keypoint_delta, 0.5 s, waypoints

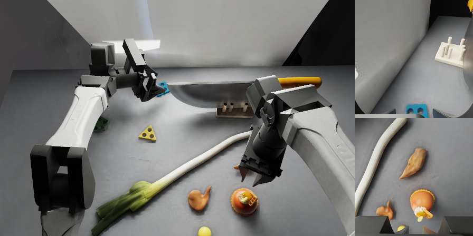R 161 623 186, -2 100 -3, 90 0 -43, 23. L -59 701 510, 85 35 39, 41 4 -91, 62. Camera 736, 0 87 49, 100 0 0

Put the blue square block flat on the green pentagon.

R509491493506500501498499505 L505517498500504497492512503
